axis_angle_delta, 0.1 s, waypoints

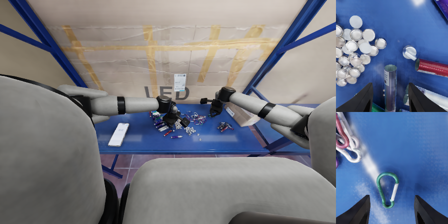R 517 -267 25, 0 0 -100, 90 -43 0, 42. L 425 34 30, 0 0 -100, -80 60 0, 33. Base. Camera 67 59 531, 68 -1 -73, -1 -100 0

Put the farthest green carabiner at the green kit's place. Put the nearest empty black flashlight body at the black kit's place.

right position: -0.2 0.1 -0.9; gripper: 4.1
left position: -0.4 -0.3 -0.9; rotation: 0.13 -0.59 0.80 0.7; gripper: 3.3
base: 0.0 0.0 0.0
